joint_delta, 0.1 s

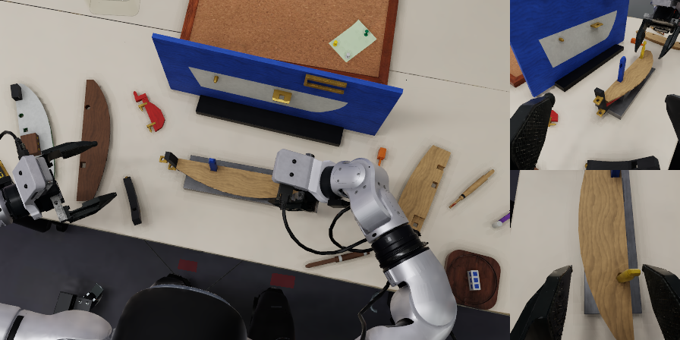R joints -61 -52 54 7 33 22 58, 297 -49 74, 0 71 -71, 100 0 0, 54. L joints -31 104 -82 -3 -93 -53 -51, 244 216 160, 59 -78 -21, -80 -60 0, 81. Camera 82 -54 940, 26 5 -96, 20 -98 0

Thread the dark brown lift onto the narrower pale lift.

R495493493500509497516501 L500500500500500500500501
